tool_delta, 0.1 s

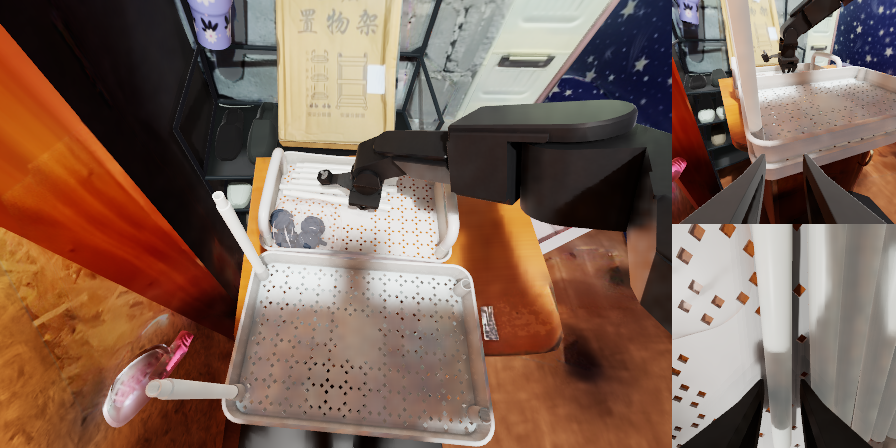R 73 595 408, 3 99 15, 18 -15 97, 27. L -153 504 -87, 40 10 91, 91 1 -40, 29. Base. Camera 613, 1 86 50, 100 -1 0

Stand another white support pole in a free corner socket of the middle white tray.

R511499500500500500499 L500500500500500500501 B500500500
